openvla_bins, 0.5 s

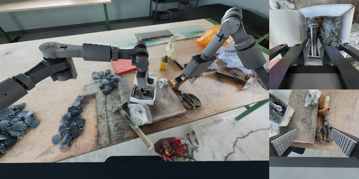R 264 -28 630, -7 50 86, 92 -29 24, 81. L 57 2 709, 11 48 87, -17 87 -46, 19. Base. Head 0 50. Camera 621, 0 -64 -77

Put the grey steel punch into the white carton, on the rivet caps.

128 128 128 128 128 128 255 128 134 133 127 128 128 0 128 128 128 128 128
